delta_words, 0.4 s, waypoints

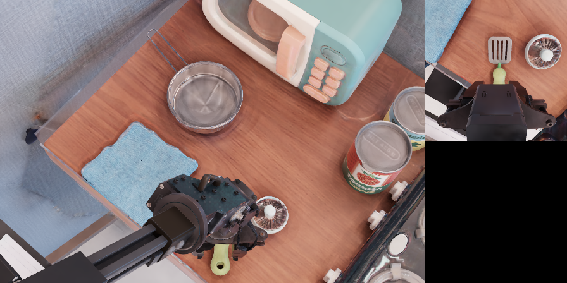R 6 725 166, -2 100 -2, 100 2 -5, 35. Camera 767, 0 93 38, 100 0 0

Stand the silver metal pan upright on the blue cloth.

R right 7 up 44 away 65 tipaway 1 tipright 1 open 1
